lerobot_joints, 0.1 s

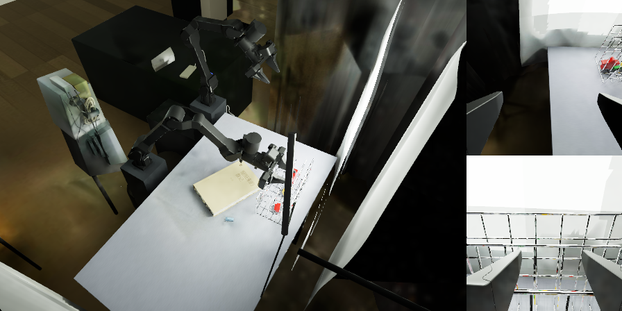R joints 22 132 83 41 19 2, 609 -65 131, 99 5 -13, 5 -100 1, 53. L joints 1 70 75 -44 1 1, 352 255 291, 78 0 -63, 0 -100 0, 86. Camera 787 -735 1033, -35 54 -76, 84 53 0
{"right_j1.pos": 21.8, "right_j2.pos": 132.2, "right_j3.pos": 83.4, "right_j4.pos": 41.3, "right_j5.pos": 18.7, "right_j6.pos": 2.1, "right_grip.pos": 61, "left_j1.pos": 1.0, "left_j2.pos": 69.5, "left_j3.pos": 74.7, "left_j4.pos": -44.4, "left_j5.pos": 0.8, "left_j6.pos": 0.8, "left_grip.pos": 100}

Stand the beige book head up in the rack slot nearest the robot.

{"right_j1.pos": 21.8, "right_j2.pos": 132.2, "right_j3.pos": 83.3, "right_j4.pos": 41.3, "right_j5.pos": 18.7, "right_j6.pos": 2.1, "right_grip.pos": 61, "left_j1.pos": 1.0, "left_j2.pos": 69.5, "left_j3.pos": 74.7, "left_j4.pos": -44.4, "left_j5.pos": 0.8, "left_j6.pos": 0.8, "left_grip.pos": 100}
